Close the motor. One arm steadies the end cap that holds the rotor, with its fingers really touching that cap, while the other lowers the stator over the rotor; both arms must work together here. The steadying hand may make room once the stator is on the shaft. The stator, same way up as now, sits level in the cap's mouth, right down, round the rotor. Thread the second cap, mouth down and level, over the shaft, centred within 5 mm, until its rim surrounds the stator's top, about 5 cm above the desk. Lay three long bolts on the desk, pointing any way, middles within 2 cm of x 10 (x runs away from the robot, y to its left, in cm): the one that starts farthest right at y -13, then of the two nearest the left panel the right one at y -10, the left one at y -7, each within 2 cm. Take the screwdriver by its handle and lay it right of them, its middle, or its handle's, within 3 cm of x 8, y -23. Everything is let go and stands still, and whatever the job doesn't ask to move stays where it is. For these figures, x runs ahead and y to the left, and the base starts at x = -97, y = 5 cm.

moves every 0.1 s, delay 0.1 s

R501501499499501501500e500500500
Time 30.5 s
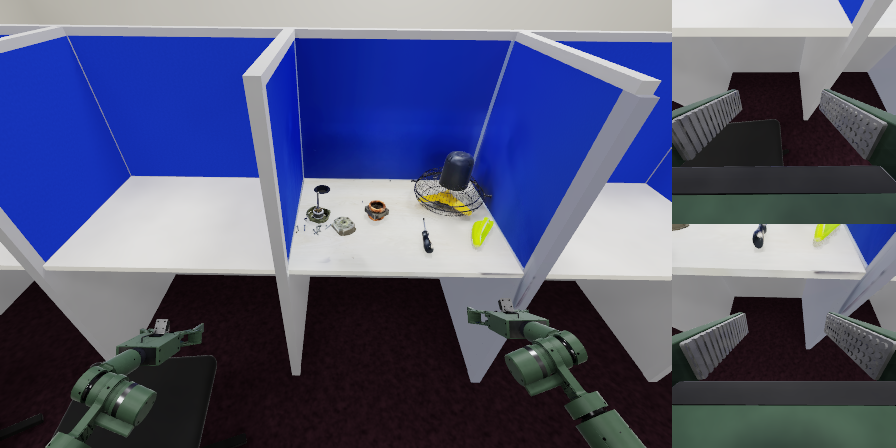C539 R607692389503570572600497499086e612641252 L397698380501566575600501499087e389644239 E500539

R504503494498504505500e501500500
R508506489496509509500e503500499
R511509483493513513500e505499500
R512510478491516516500e506499500
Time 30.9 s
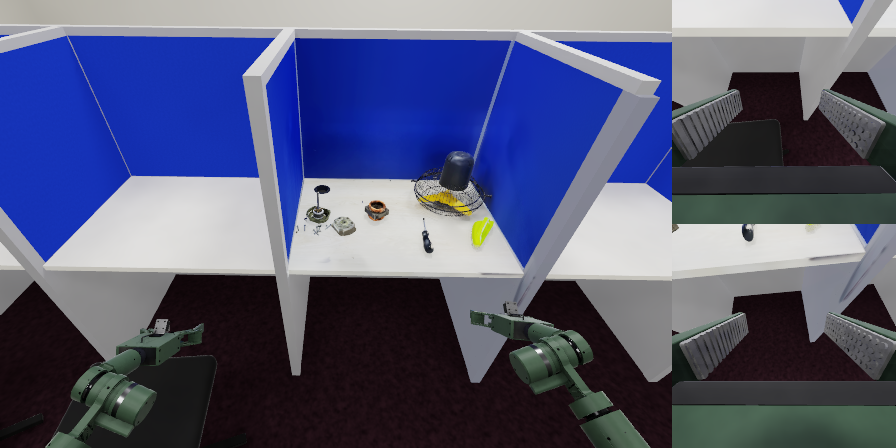C539 R610695384502575566598510486086e613641251 L397698380501566575600501499087e389644239 E500539

R511511473490519519500e507499499
R509510469489521521500e507499498
R506508464487523522500e508499499
R501506461485524523500e509499499
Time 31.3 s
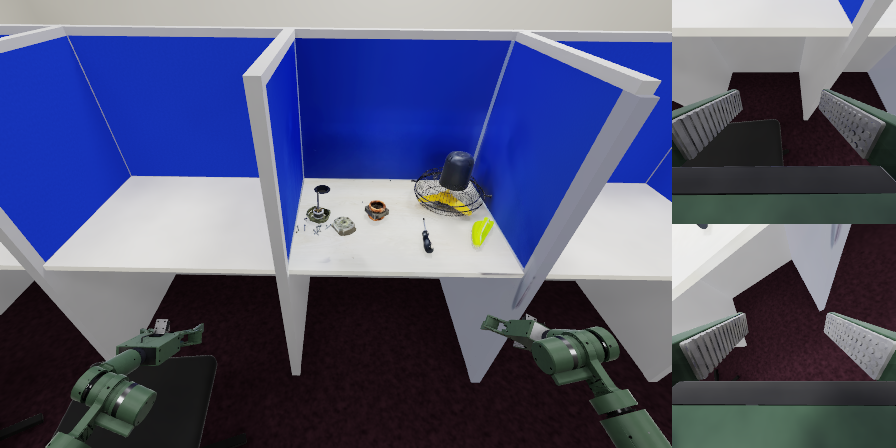C539 R613700370496586551581533452086e616641251 L397698380501566575600501499087e389644239 E500539

R497502459485524524500e509498499
R494497457484524523500e509499498
R491493455483522521500e509498499
R489488457483521520500e509498499
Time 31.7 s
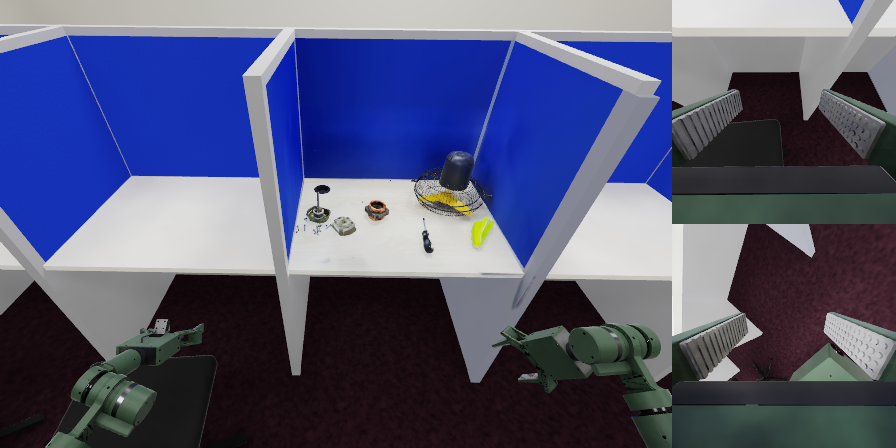C539 R610699351480592533544539419086e620640250 L397698380501566575600501499087e389644239 E500539

R489486457483520518500e509498499
R489483458483518516500e509498498
R490481459483515514500e508498499
R492480463485513512500e507498499
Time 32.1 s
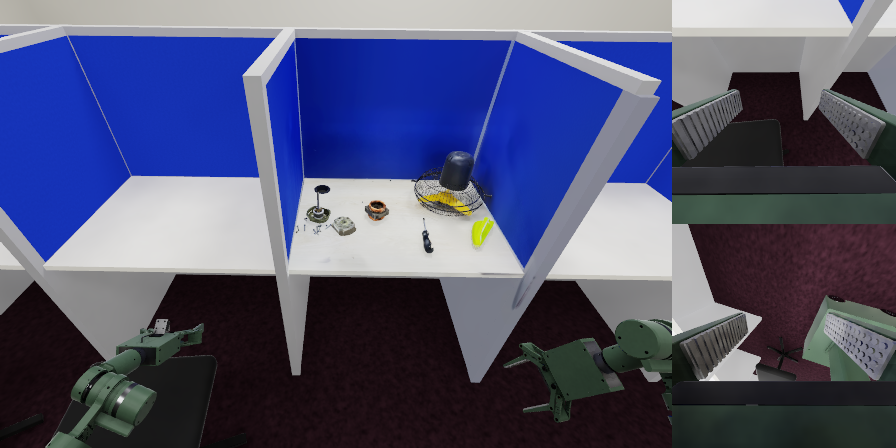C539 R605693332463592515510521403086e623640249 L397698380501566575600501499087e389644239 E500539

R493481467487511509500e507498498
R495483471488508507500e506498499
R497486477491506505500e504499500
R498489484494505503500e503499499
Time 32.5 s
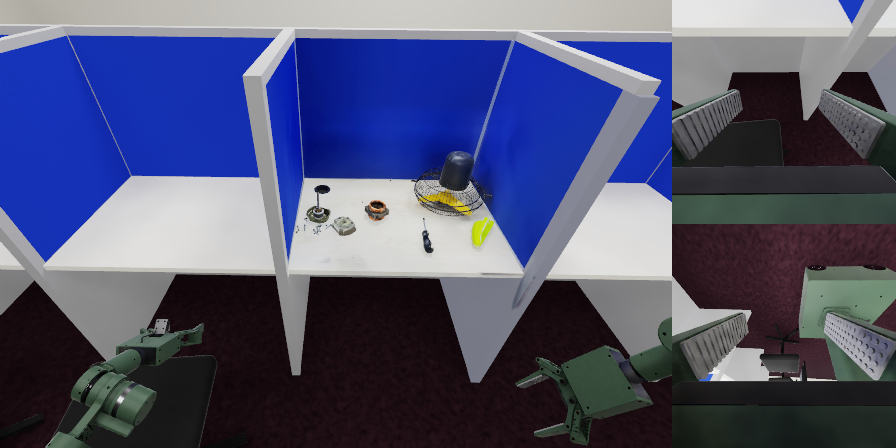C539 R603685319454589505495503400086e626639249 L397698380501566575600501499087e389644239 E500539

R499494491496503502500e502499500
R500498497e501499501
hold
hold
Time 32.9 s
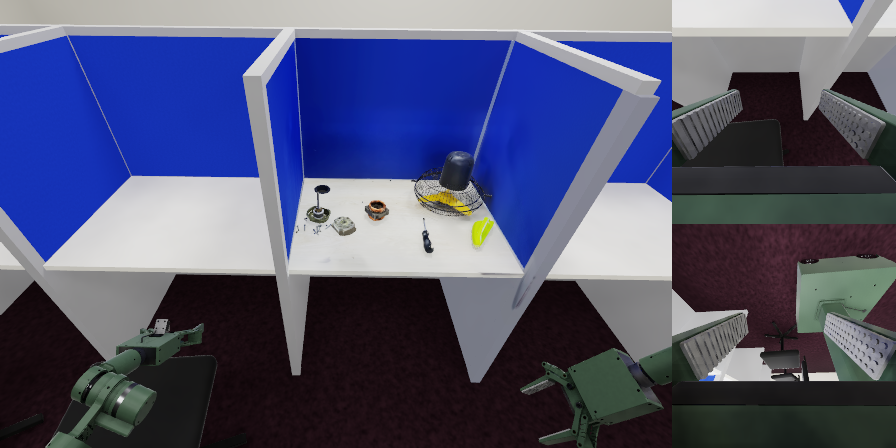C539 R603684317452588503493500400086e626639249 L397698380501566575600501499087e390644239 E500539

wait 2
L509503498499501500500e503500500
L535512491496504499500e510501501
L569520482493509498500e520502502
L599522472490513497500e530502503
L621517462489516497500e538501504
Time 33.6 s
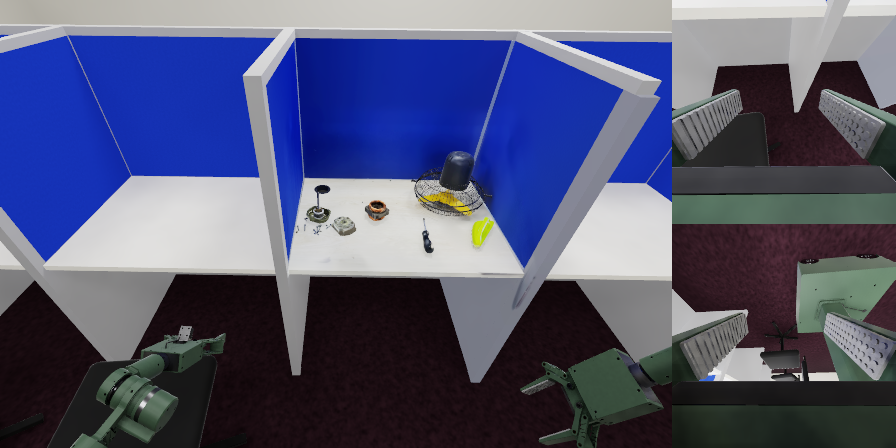C539 R603684317452588503493500400086e626639249 L425706372511573567599497486087e398644239 E500539

L635505456491519498500e544498504
L641490450492522498500e549495505
L638472447495523499500e551491506
L630456448499522500500e550488506
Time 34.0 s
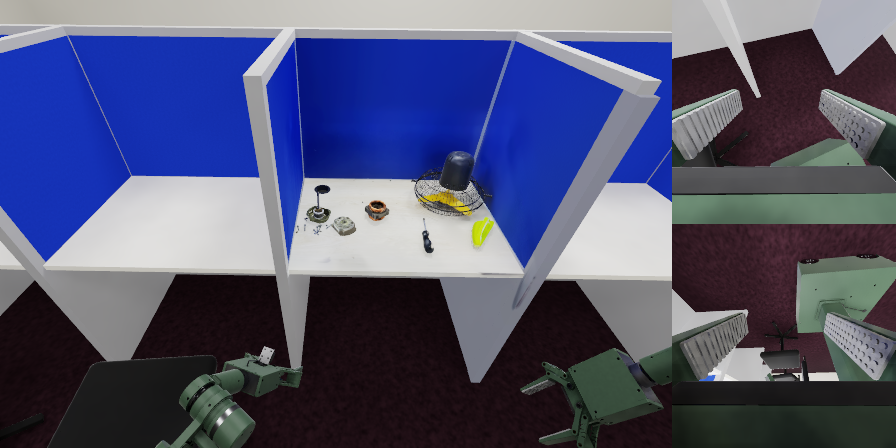C539 R603684317452588503493500400086e626639249 L484702350531580551590493456087e417642242 E500539

L615445450501520500500e548485506
L596438456504518501500e545482506
L577438465506515501500e539482505
L558444472506512501500e532483504
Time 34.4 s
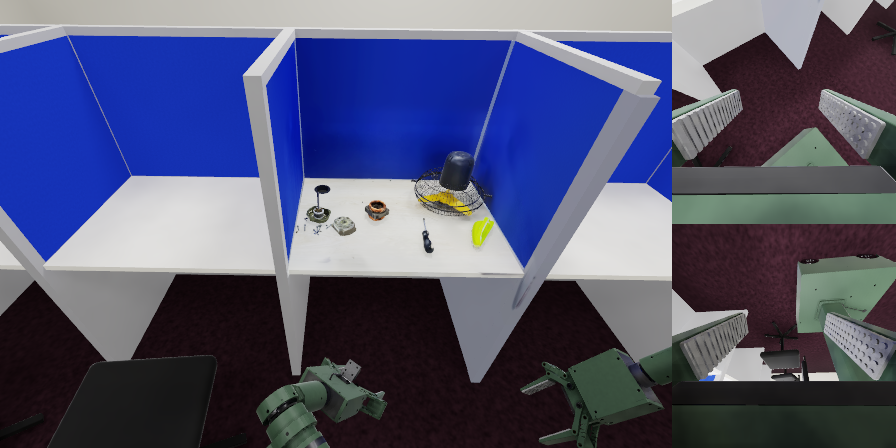C539 R603684317452588503493500400086e626639249 L526678331543578545575497434087e435636244 E500539

L539456481505508501500e523486503
L522473490503505500500e513492502
L508490496e504497501
L501498499
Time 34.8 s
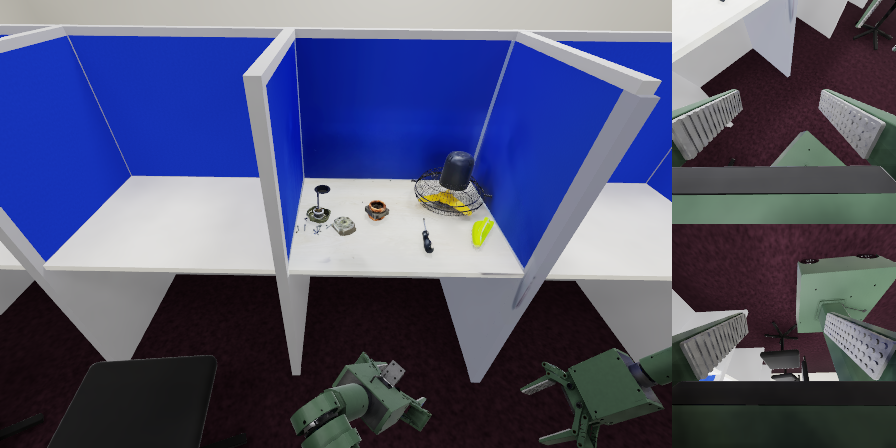C539 R603684317452588503493500400086e626639249 L537665326546576545569501427087e443632245 E500539

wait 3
B504498504
B509496506
B513494508
B517492509
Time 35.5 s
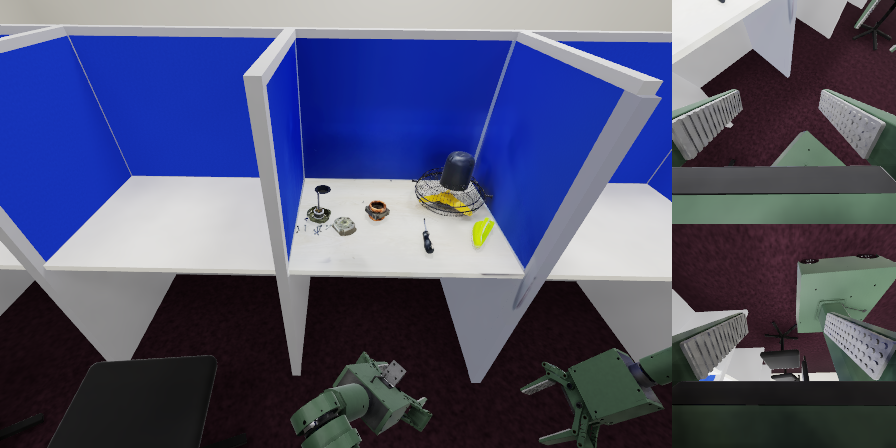C539 R603684318452588503493500400086e627639250 L537665327546576545569501428087e443632246 E500539

B518491509
B518491509
B518491509
B518491509
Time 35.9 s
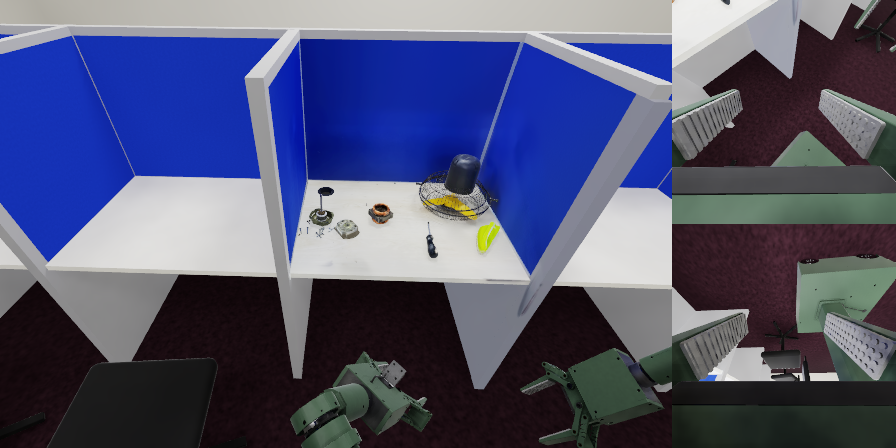C540 R603687317452588503492500400086e626642248 L537669325546576545569501427087e443635245 E500539

B517491510
B517491510
B517491510
B518492510
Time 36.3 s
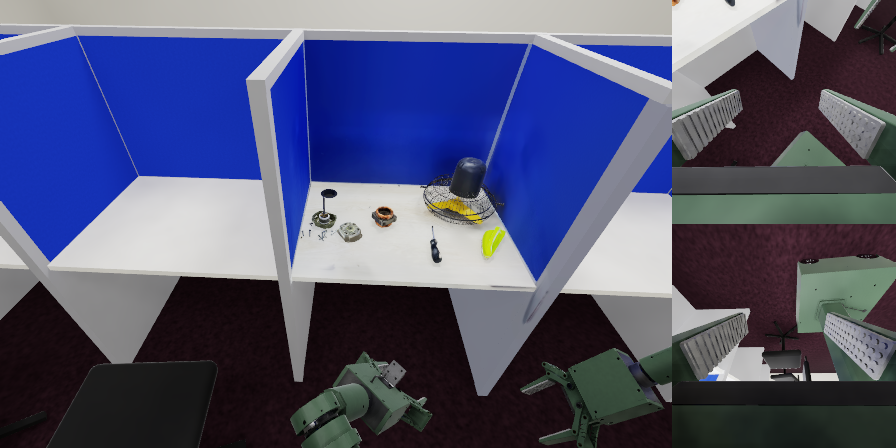C540 R602689318452588503493500400086e626644250 L536671326546576545569501428087e443637245 E500539

B518492509
B518491509
B518491509
B518491509
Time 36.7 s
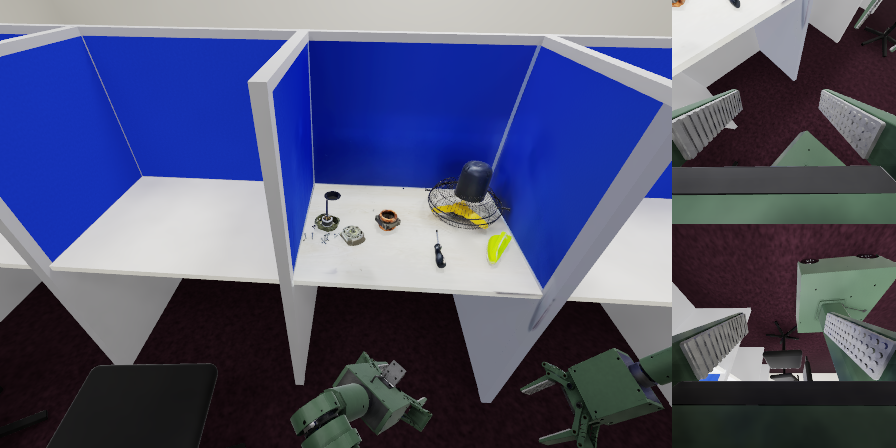C539 R606684318452588503493500400086e630639250 L541665327546576545569501428087e447632246 E500539

B518491509
B518491510
B517491510
B517491510
